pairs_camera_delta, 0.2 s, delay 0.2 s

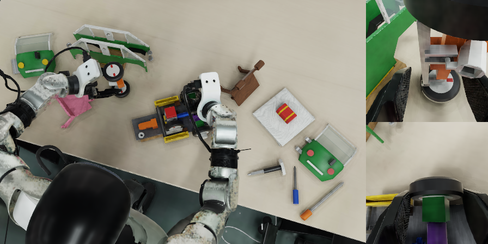R 22 -73 961, -42 -43 80, 90 -15 40, 52. L -182 -108 956, 82 -15 56, 34 90 -26, 51. Camera 928, 0 -30 -95

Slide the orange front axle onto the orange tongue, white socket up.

R: position x=+0 y=+0 z=+0 rotation rx=+0.0 ry=-0.1 rz=+0.1 grip=-41 | L: position x=+2 y=+0 z=+5 rotation rx=+0.1 ry=-0.8 rz=-0.3 grip=-51
